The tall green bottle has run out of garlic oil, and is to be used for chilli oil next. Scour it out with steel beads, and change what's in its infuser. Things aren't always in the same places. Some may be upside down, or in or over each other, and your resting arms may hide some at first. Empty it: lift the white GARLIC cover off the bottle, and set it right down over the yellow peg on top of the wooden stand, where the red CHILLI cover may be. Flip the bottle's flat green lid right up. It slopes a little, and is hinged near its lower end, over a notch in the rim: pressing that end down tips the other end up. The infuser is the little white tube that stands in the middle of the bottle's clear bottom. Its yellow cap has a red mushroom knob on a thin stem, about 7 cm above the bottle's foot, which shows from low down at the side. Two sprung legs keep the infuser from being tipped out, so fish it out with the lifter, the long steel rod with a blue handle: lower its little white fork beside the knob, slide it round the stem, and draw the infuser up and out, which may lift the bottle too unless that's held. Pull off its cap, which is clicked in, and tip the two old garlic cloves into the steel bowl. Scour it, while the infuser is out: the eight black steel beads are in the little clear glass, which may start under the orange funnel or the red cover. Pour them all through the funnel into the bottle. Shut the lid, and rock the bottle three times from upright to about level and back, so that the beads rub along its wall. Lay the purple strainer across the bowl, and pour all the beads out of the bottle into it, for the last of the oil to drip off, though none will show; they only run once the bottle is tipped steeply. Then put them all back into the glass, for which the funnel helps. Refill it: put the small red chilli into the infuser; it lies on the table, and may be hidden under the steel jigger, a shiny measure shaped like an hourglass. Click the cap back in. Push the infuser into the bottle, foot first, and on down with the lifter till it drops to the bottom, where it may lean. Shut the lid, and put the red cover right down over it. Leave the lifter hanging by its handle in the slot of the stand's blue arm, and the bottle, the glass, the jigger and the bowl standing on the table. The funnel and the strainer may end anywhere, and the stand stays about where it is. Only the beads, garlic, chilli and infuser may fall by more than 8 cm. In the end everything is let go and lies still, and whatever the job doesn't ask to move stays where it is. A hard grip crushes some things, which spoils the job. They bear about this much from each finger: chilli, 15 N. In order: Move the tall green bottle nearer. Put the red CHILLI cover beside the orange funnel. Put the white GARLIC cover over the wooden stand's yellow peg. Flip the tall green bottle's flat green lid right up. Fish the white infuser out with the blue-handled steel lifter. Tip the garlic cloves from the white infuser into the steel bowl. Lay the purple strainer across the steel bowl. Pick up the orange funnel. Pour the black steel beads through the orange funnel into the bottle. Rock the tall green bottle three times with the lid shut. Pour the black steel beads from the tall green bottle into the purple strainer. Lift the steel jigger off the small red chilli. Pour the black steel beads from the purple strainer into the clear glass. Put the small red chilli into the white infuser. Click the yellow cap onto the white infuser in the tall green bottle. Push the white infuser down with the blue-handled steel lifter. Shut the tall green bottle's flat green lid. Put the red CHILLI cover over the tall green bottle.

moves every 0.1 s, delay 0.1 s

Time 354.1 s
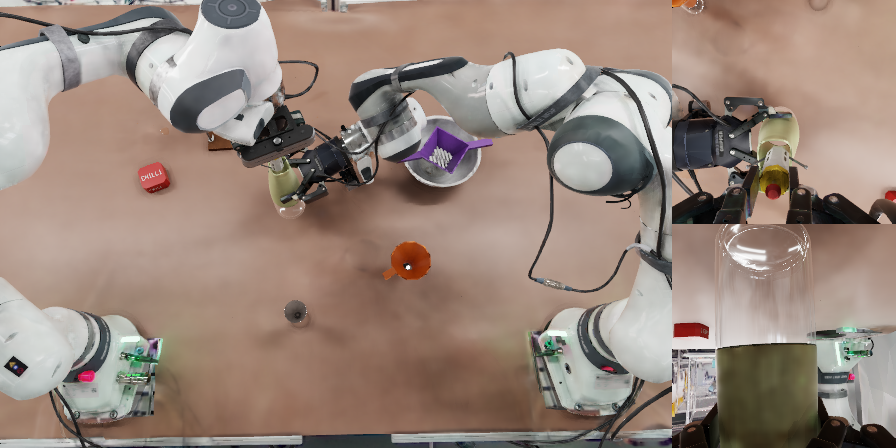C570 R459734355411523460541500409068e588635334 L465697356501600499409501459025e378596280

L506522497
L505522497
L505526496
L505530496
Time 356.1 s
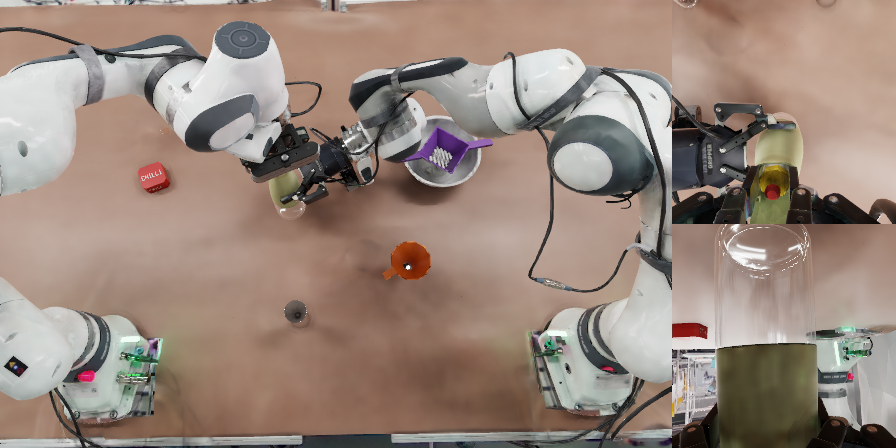C570 R459734355412523459542499409069e588635334 L466708355501600498409501458025e381597283

L501500503
L501500502
hold
hold
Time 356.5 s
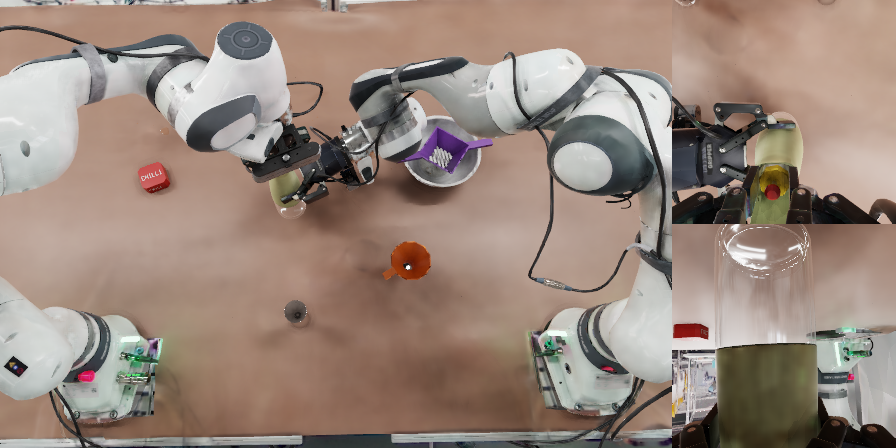C570 R459734355411523459541499409069e588635334 L466708355501600499409500458025e381597284

hold
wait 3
L499500500500500500520
L499500500500500500520
L499500500500500500520
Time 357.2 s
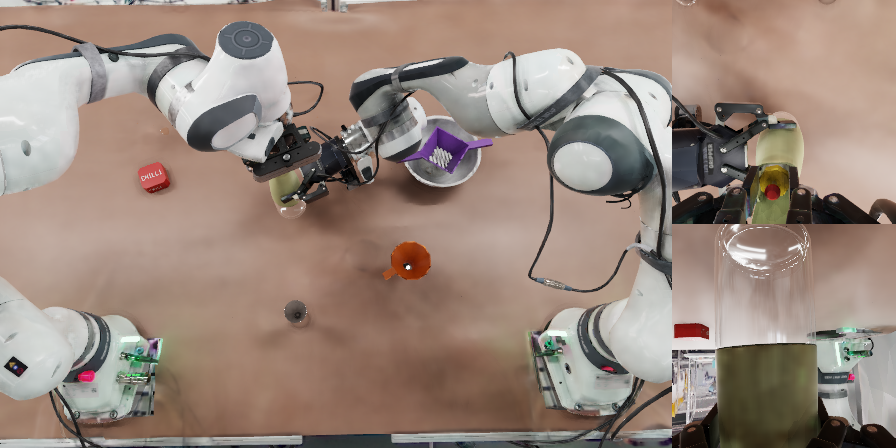C570 R459734355411523460541500409068e588635334 L467708355501600499409500458031e381597284

L499500500500500500514
hold
R501503499
R501503499
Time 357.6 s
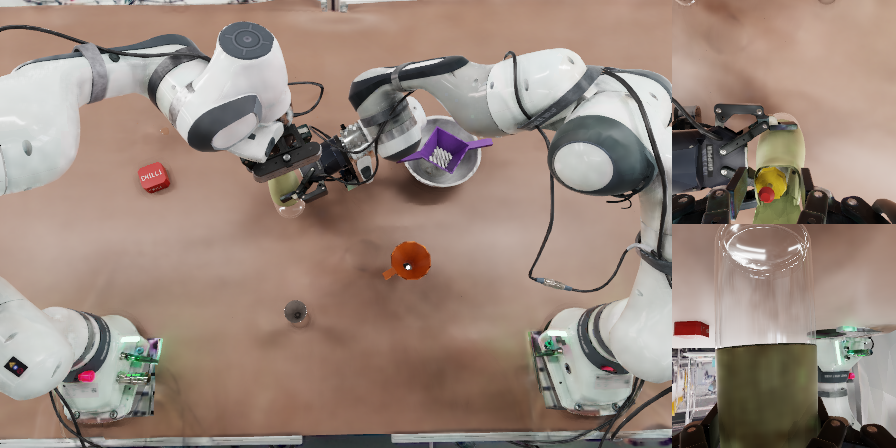C570 R459733355411523459542500409068e588635334 L466708355501600499409500458045e381597284

R501503499
R501503499
R501503499
R501503499
R501503500
R501503500 L499475500
L499451501
L495434502500497500500
L492425503500493500500
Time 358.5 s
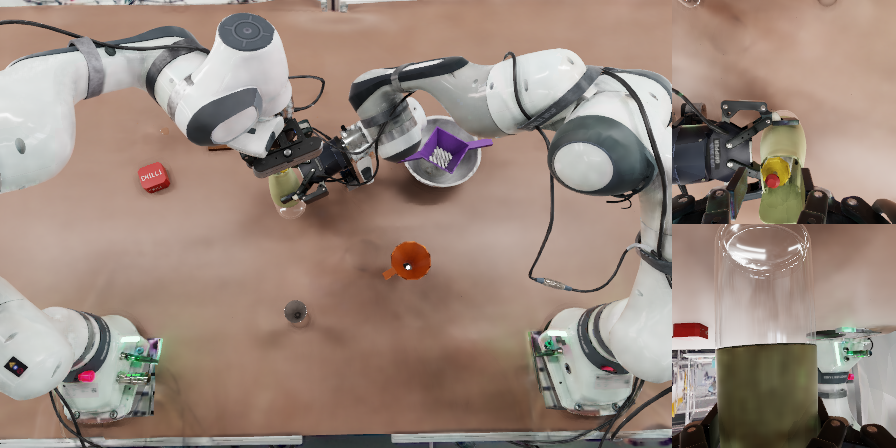C570 R459734355412523459542500409068e588635334 L467700356500600499409500458045e380596282

L486443505500486500500
L482465507499480500500
L480486510498476500500
L479498511498474500500
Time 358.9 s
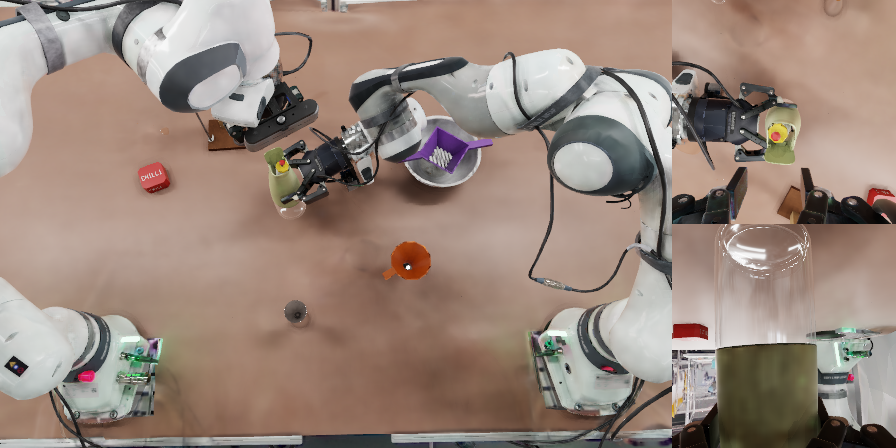C570 R459734355412523459542500409068e588635334 L463685360501600501418501443045e377595279

L480501511498473500500
L480500511498473500500
L480500510498473500500
L480500510498473500500
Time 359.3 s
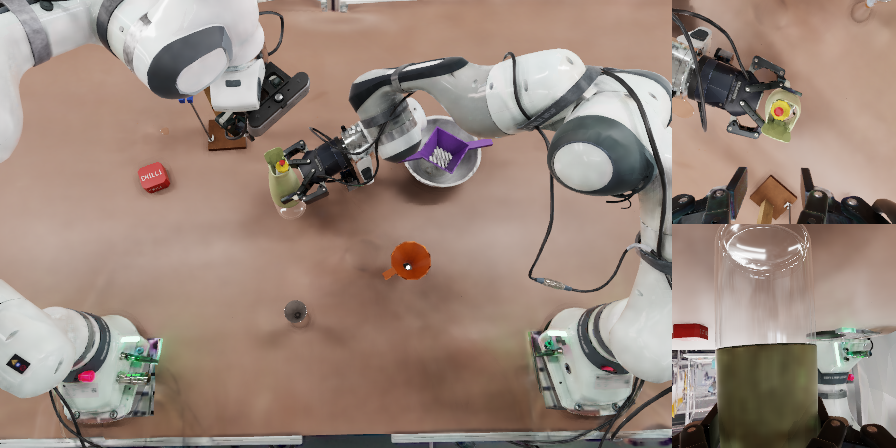C570 R459734355412523459542500409068e588635334 L458685365500600501438501422045e376595279

L480499510498473500500
L480498510498473500500
L480498510499473499500
L480497510499473499500
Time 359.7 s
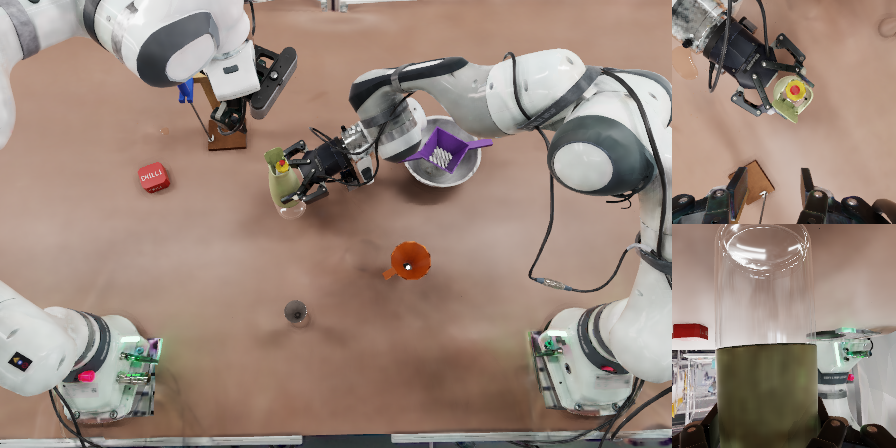C570 R459734355412523459542500409068e588635334 L452685369500600501462501407045e375595280

L480497510499473499500
L480497510499473499500
L480496510499474499500
L481496510499474499500
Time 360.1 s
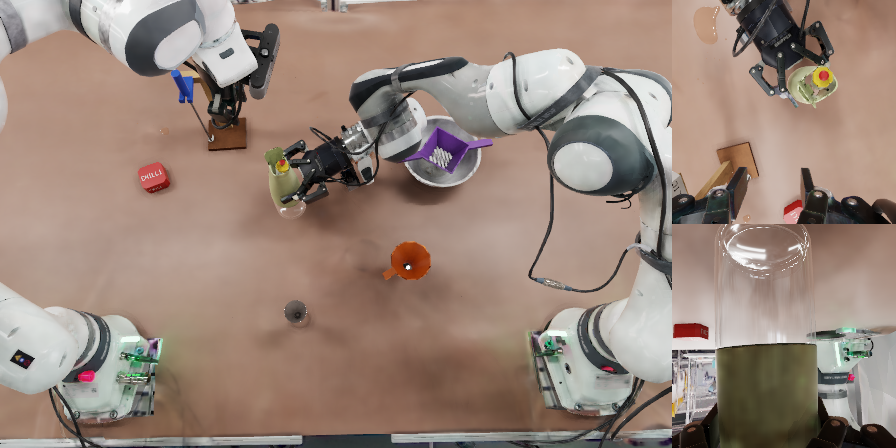C570 R459734355411523460541500409068e588635334 L446685374500600501490501401045e375595280

L481495510499473499500
L481495511499473500500
L481495511499473500500
L481496511499473500500
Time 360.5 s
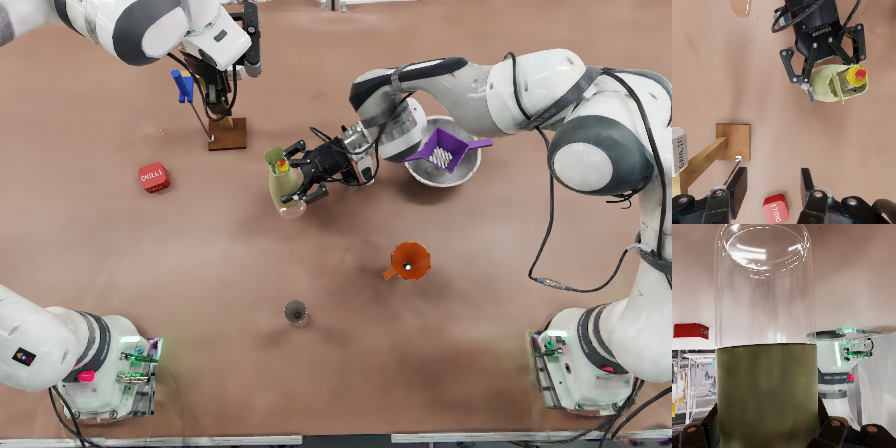C570 R459734355411523460541500409068e588635334 L441685378500600501518501402045e374595281

L481496512499473500500
L481497512499474500500
L481497512499474500500
L481498513498474500500
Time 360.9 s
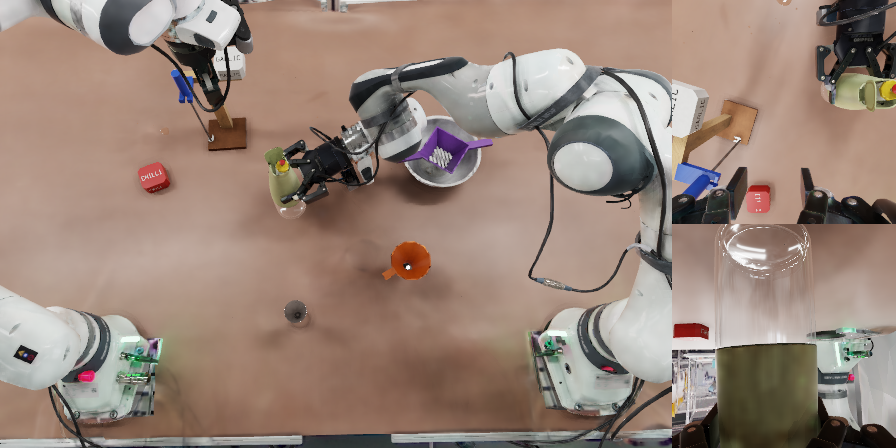C570 R459734355411523460541500409068e588635334 L435684382500600501545501411045e374595281

L481498513498473500500
L482498514498473500500
L483499515498473500500
L484500515498474500500
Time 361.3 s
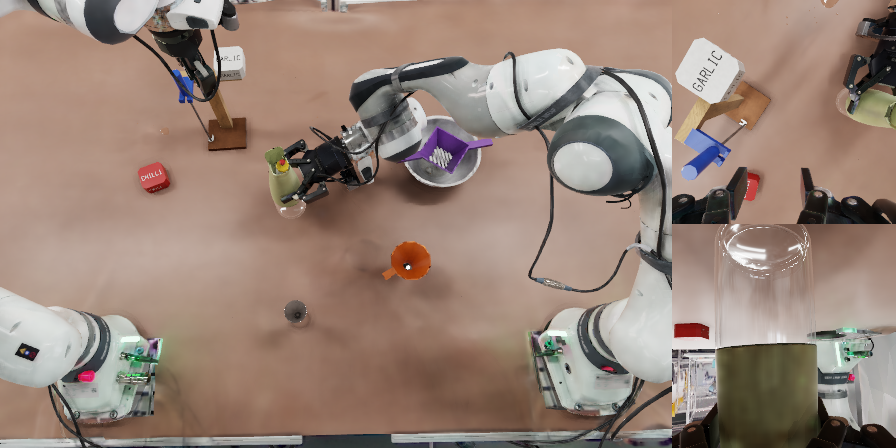C570 R459734355411523460541500409068e588635334 L429683386500600501568501427045e373595282

L484500516498474500500
L484500516498474500500
L484500517498473500500
L484500517498473500500
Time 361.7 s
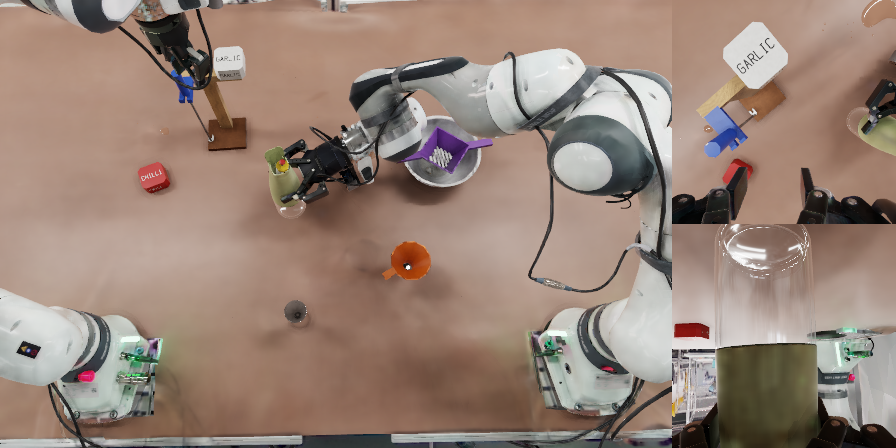C570 R459734355411523460541500409068e588635334 L424683391500600501586500449045e373596284

L484500517498473501500
L484500516498474501500
L484500516498474501500
L483500517498474500500
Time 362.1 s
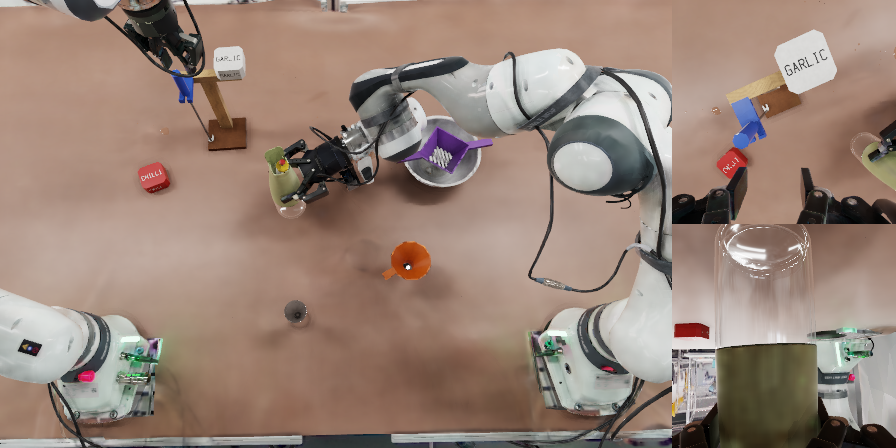C570 R459734355411523460541500409068e588635334 L418682395500600501597500475045e373596286

L483502517499473500500
L482504517499473500500
L488511513499481500500
L493516509499489500500
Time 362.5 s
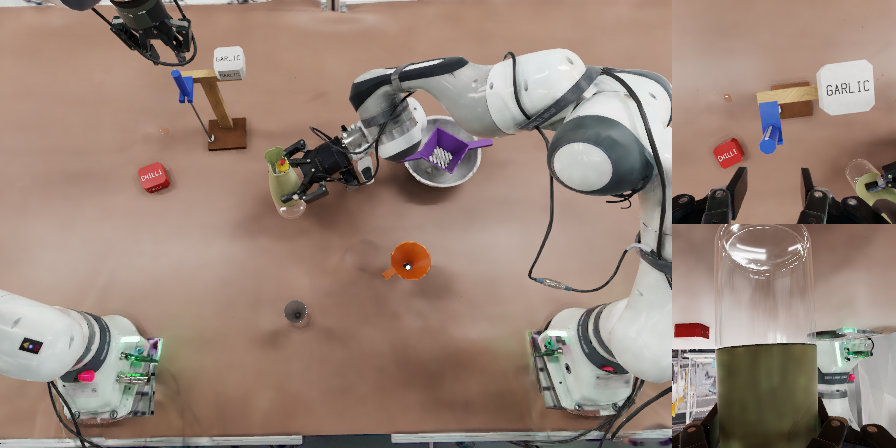C570 R459734355411523460541500409068e588635334 L413683399500600501600500502045e372596288

L498519507499494500500
L501519505500497500500
L501518504
L500515503
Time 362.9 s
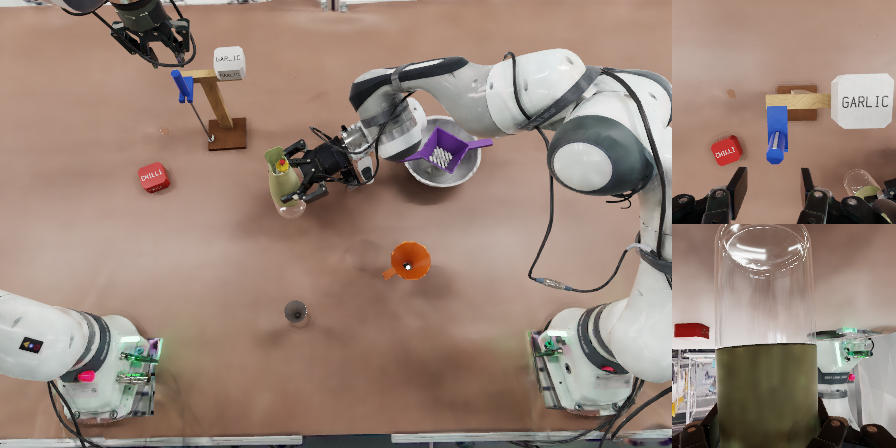C570 R459734355411523460541500409068e588635334 L412687401499600499600501507045e373597290

L499514501500499500500
L498514501
L498514501501498500500
L498513501
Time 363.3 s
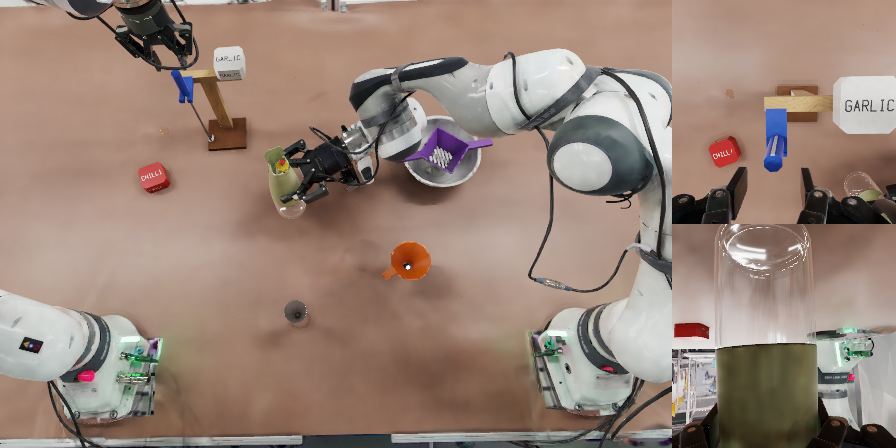C570 R459734355411523460541500409068e588635334 L412690401499600499600501508045e373597292

L498511500
L498508500
L498506500
L498505500
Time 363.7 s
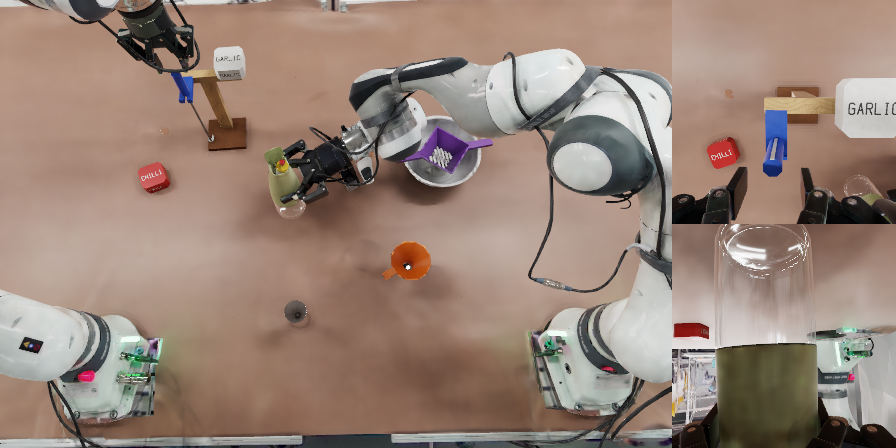C570 R459734355411523460541500409068e588635334 L412691401499600499600501509045e373597292

L498505500
L498505500
L499503499
hold
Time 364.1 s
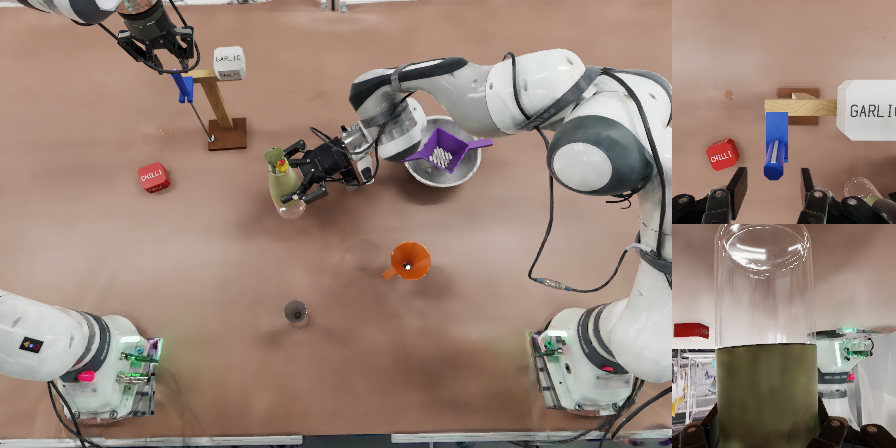C570 R459734355411523460541500409068e588635334 L412692401499600500600501509045e373597292

hold
hold
hold
hold
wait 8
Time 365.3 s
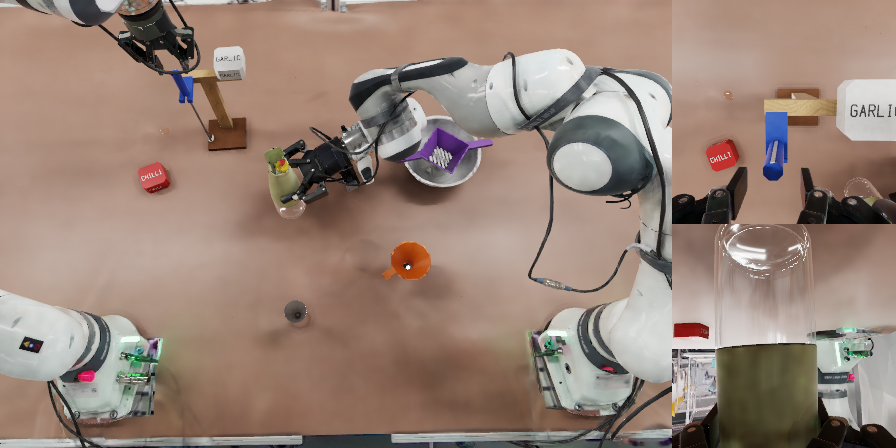C570 R459734355411523460541500409068e588635334 L412692401499600500600501509045e373597292

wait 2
L499509499
L499516499
L499521499
L500518500
L500516502
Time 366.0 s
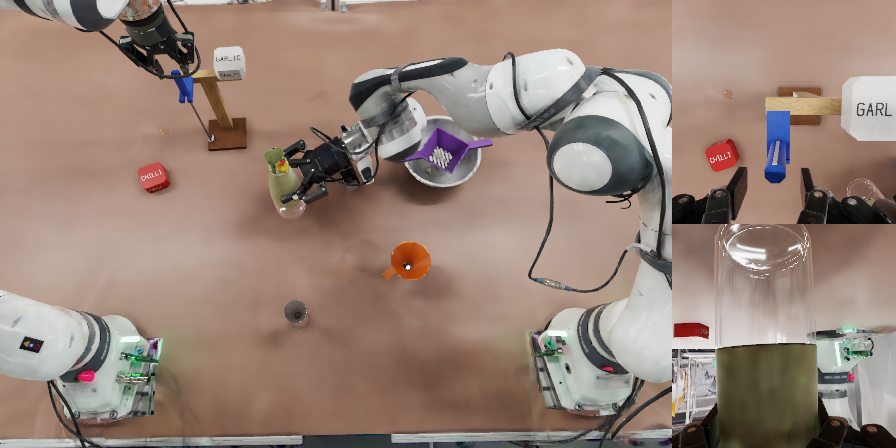C570 R459734355411523460541500409068e588635334 L411696400499600500600501509045e373597292

L501514503
L501514504
L501514505
L502514505
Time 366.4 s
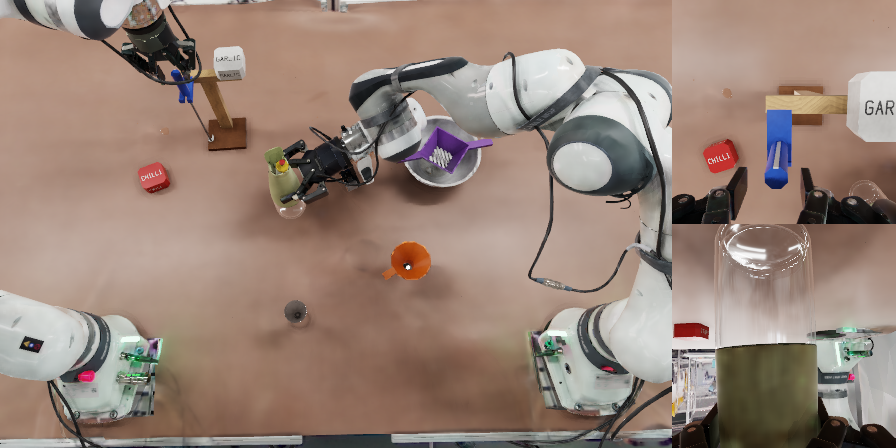C570 R459734355411523460541500409068e588635334 L411699400499600500600501509045e373597292

L502514505
L502515506
L502513506
L502510506
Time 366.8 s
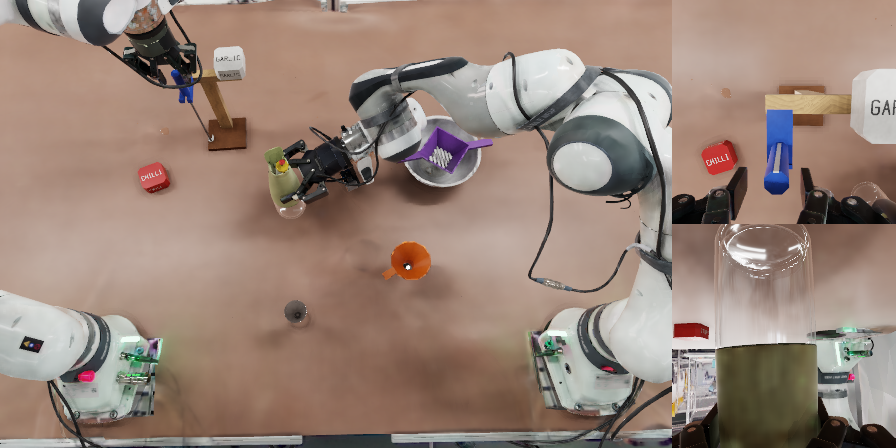C570 R459734355411523460541500409068e588635334 L411701399499600500600501509045e373597292

L502508506
L502506507
L502506507
L502505506
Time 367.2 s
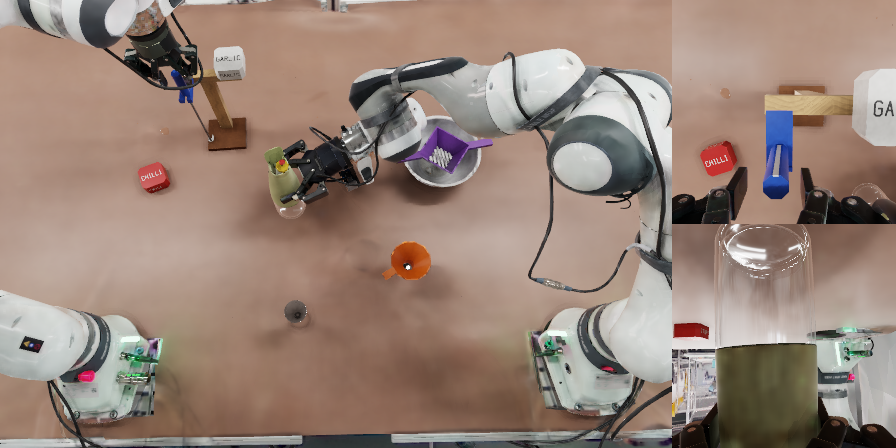C570 R459734355411523460541500409068e588635334 L411702400499600500600501509045e373598293

L502504505
L501501504
L501498504
L501497503
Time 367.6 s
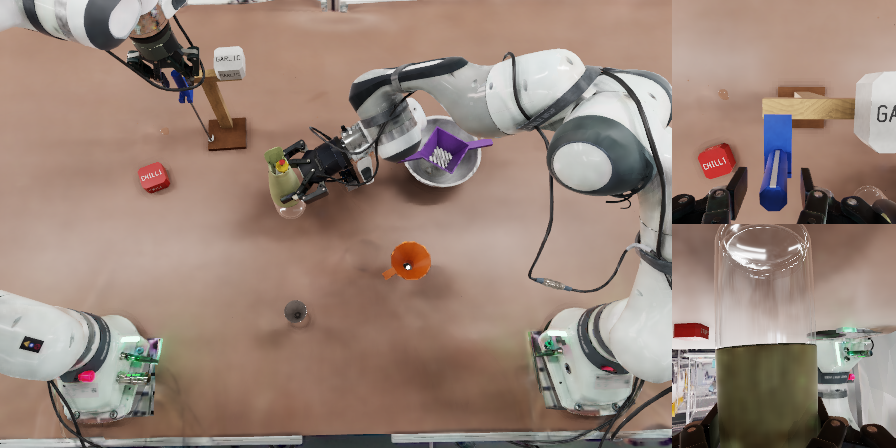C570 R459734355411523460541500409068e588635334 L411704401499600500600501509045e374598294

L500497502
hold
hold
L499500498
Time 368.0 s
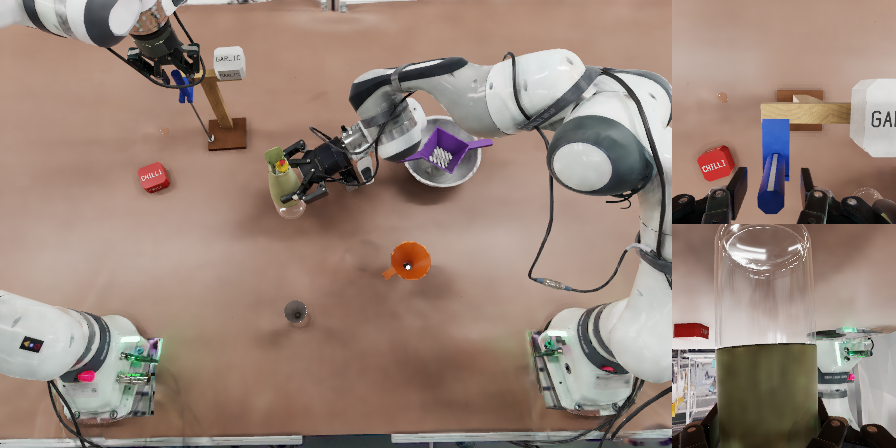C570 R459734355411523460541500409068e588635334 L412703401499600500600500509045e374598294

L499500498
L499500498
L499500498
hold
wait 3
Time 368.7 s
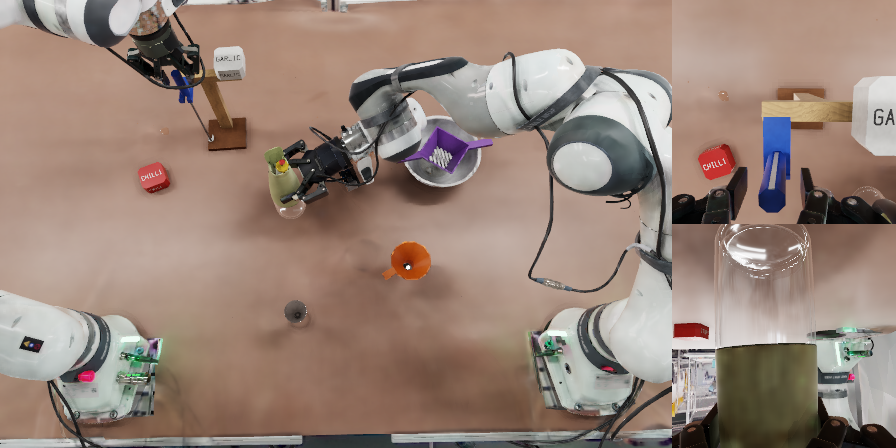C570 R459734355411523460541500409068e588635334 L412703401499600500600501509045e374598294

L500500500500500500460
L500500500500500500460
L500500500500500500460
L500500500500500500471
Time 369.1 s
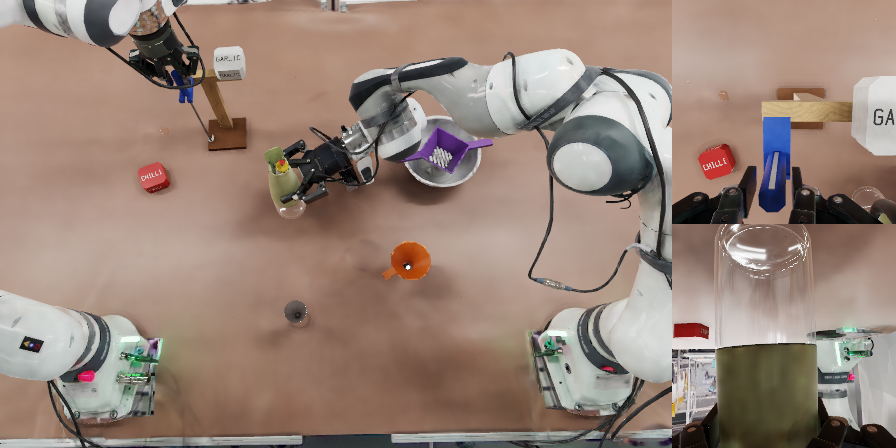C570 R459734355411523460541500409068e588635334 L412703401499600500600501509018e374598294

L500500500500500500482
L500500500500500500483
L500500500500500500483
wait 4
L500494500
L500488500
L500488500
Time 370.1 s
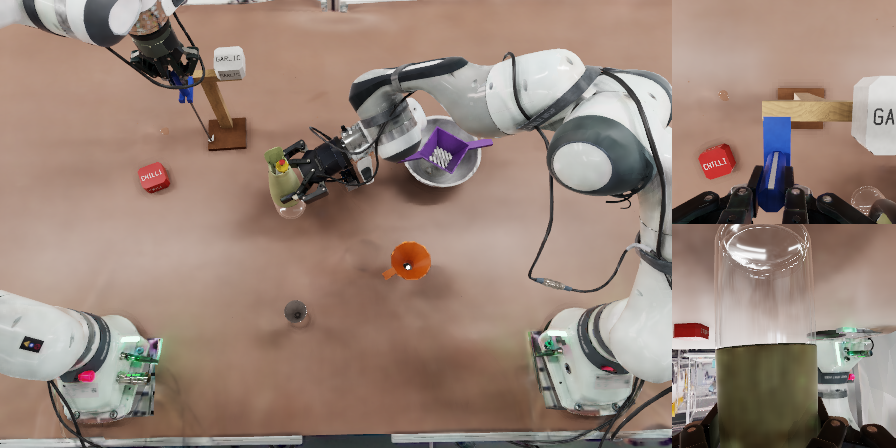C570 R459734355411523460541500409068e588635334 L412702401499600500600501509018e374598294

L500490500
L500494494
L501496488
L501496482
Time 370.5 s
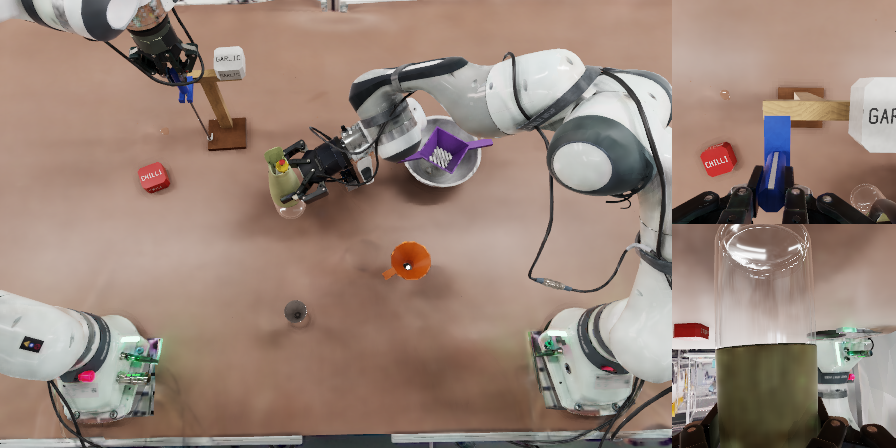C570 R459734355411523460541500409068e588635334 L412701401499600499600501509018e374598293

L502496477
L501497472
L501497469
L503486453501501499490
L505474438
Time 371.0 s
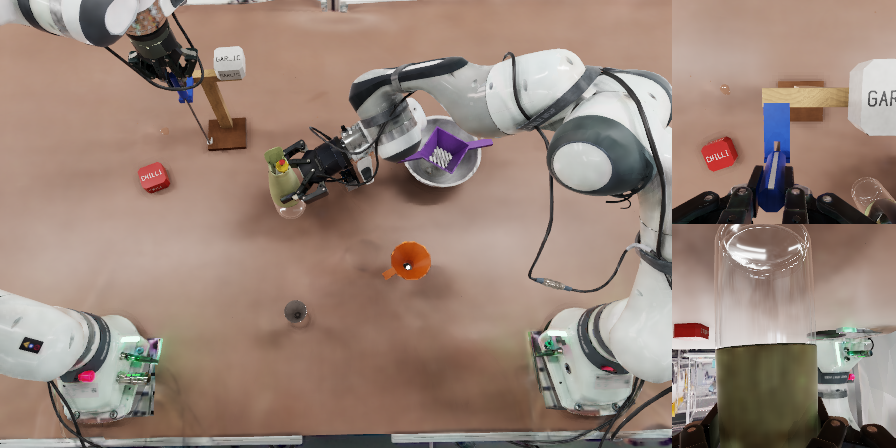C570 R459734355411523460541500409068e588635334 L412700396499600499600502507018e373597288

L507453441501508499490
L509437450501515498490
L513427464501521497490
L517426474501525497490
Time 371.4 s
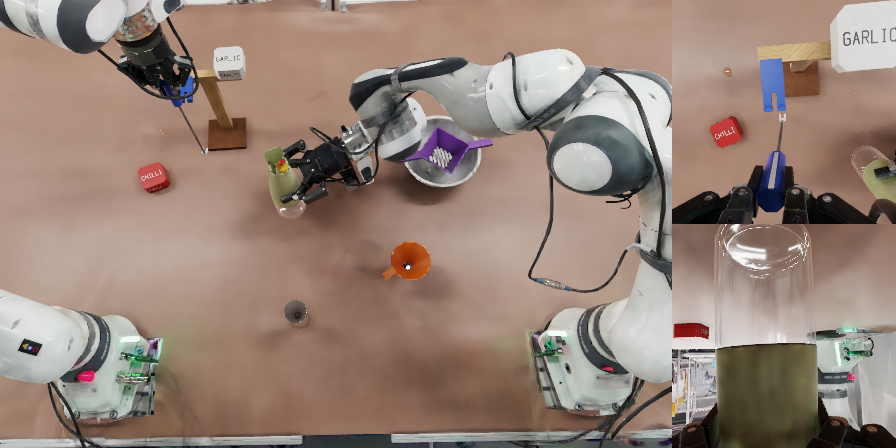C570 R459734355411523460541500409068e588635334 L414684383497600499600503495018e370595277

L525428479500527497490
L533431481499528497490
L540435479499528497490
L545438478499528497490
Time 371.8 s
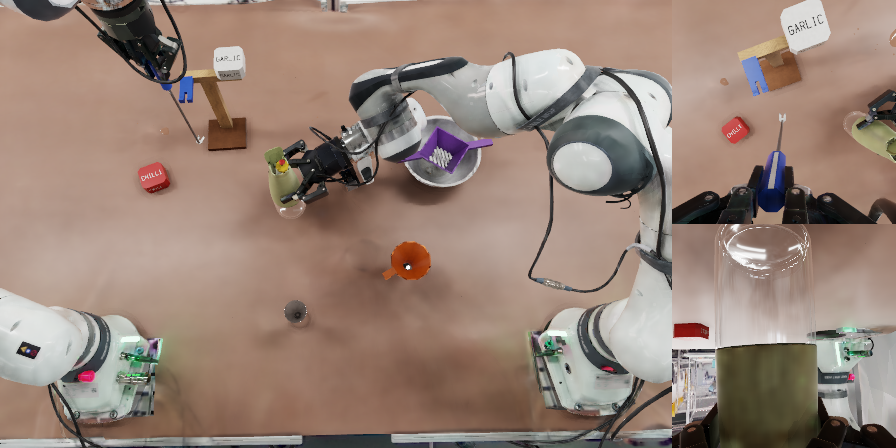C570 R459734355411523460541500409068e588635334 L420662378497600501595503468018e368594271

L550442475499528497490
L553445474498529498490
L558451473498529498490
L562456474497529498490
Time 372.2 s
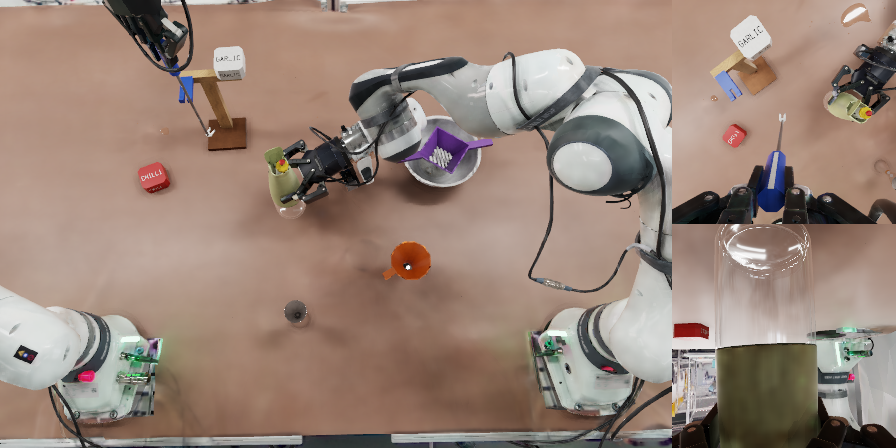C570 R459734355411523460541500409068e588635334 L432644370497600502582503443018e369594272

L560467477497526498490
L556474480497524498490
L551481482497522498490
L549485482497521498490
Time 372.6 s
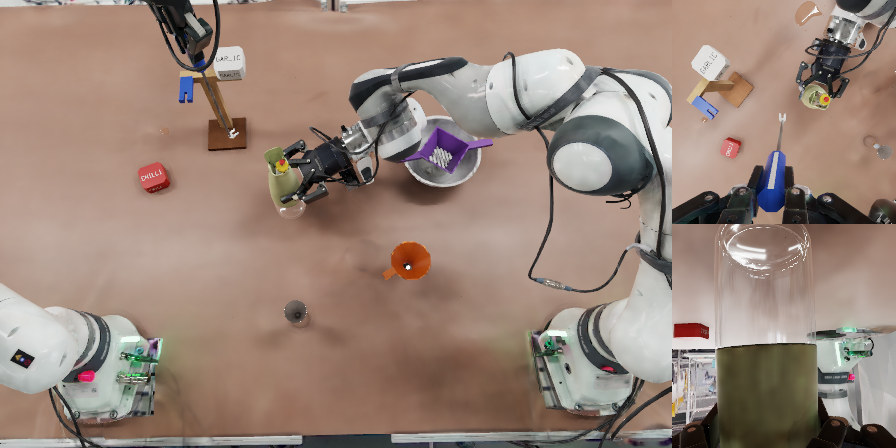C570 R459734355411523460541500409068e588635334 L446634363498600502566503425018e373595276

L546488482497520498490
L543491482498518498490
L536493485498515498490
L528502489498511498490
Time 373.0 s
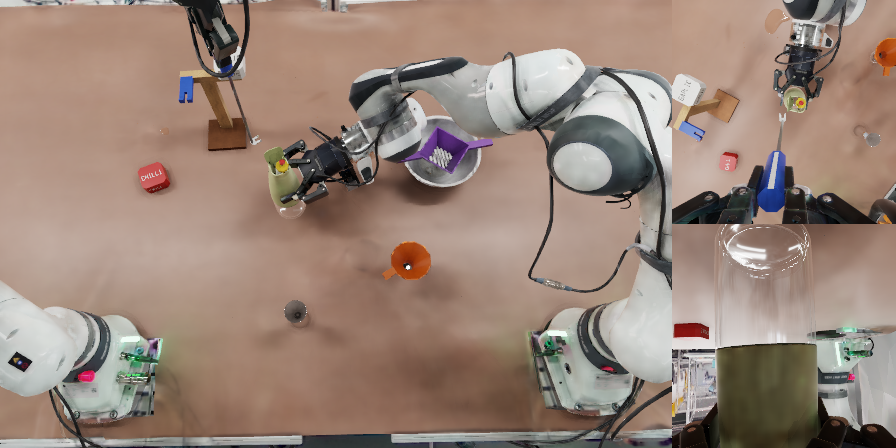C570 R459734355411523460541500409068e588635334 L457631358499600501553502415018e377595280

L521508492498509499490
L517512494498507499490
L515513495499506499490
L515513495499505498490
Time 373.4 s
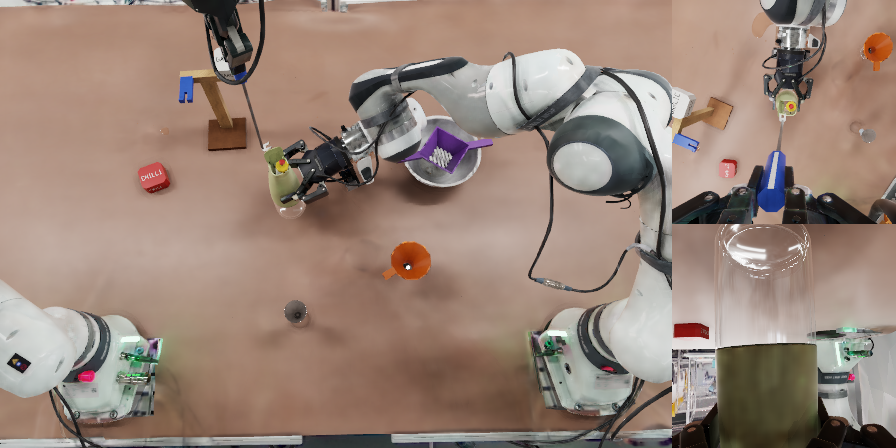C570 R459734355411523460541500409068e588635334 L460633357498600500548501412018e379596281

L513511495500504498490
L513511495500504498490
L513512494500504498490
L513514494500505497490
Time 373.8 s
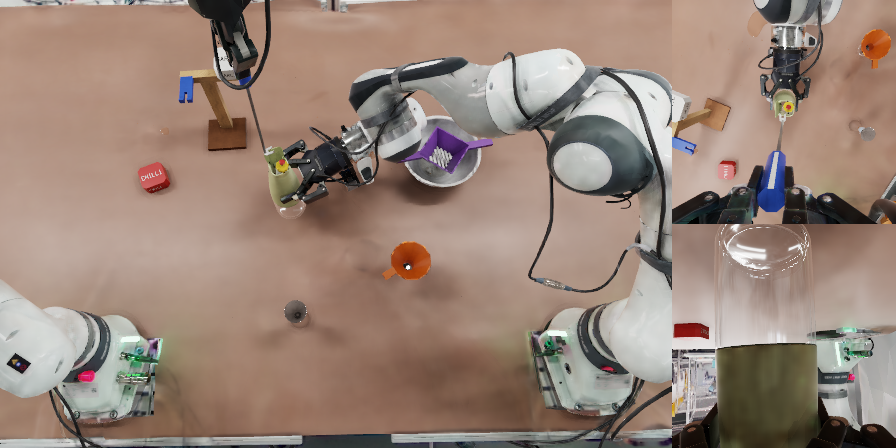C570 R459734355411523460541500409068e588635334 L461634356498600499546500411018e379596282

L513512495501504497490
L511510496501503497490
L509507495500503498490
L508506495500503498490
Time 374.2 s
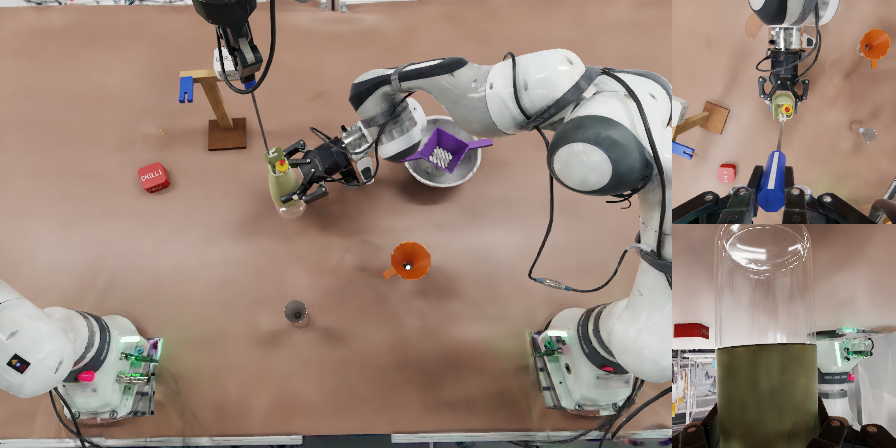C570 R459734355411523460541500409068e588635334 L463636356498600499545500411018e379596281

L508505495500503498490
L507505496500502498490
L505504496
L502501496
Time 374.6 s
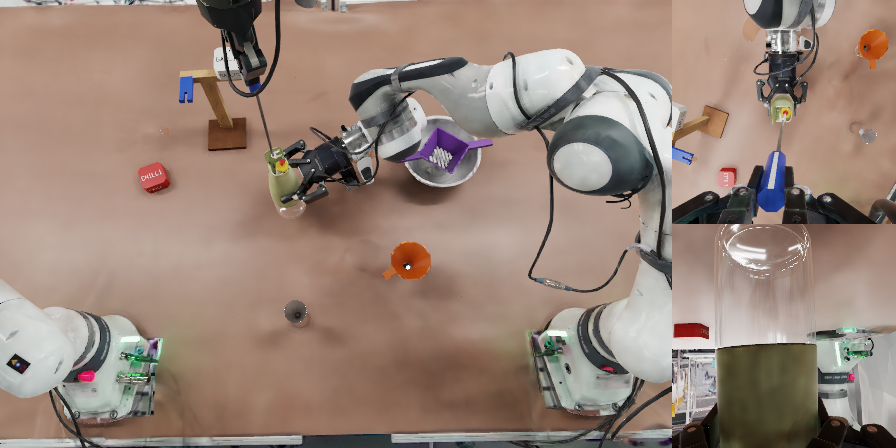C570 R459734355411523460541500409068e588635334 L465638356498600500543501410018e379596281

L500499497
L499498498
L498498498
L498499499
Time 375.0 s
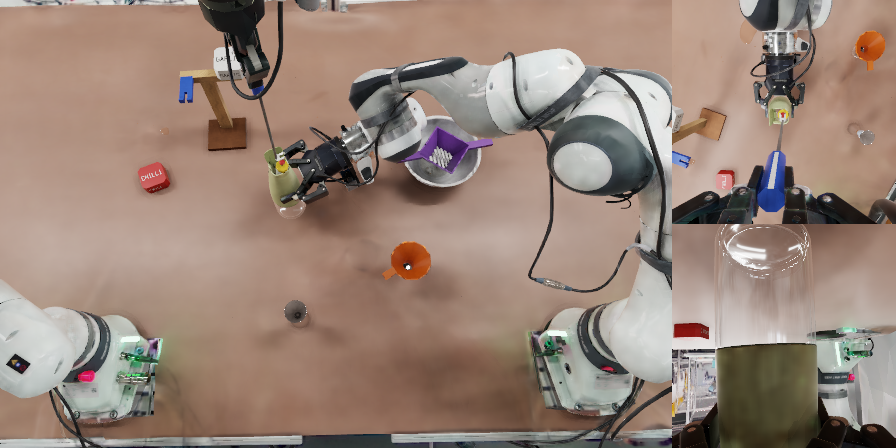C570 R459734355411523460541500409068e588635334 L465638355499600499543500410018e379596281

L498500500
hold
hold
hold
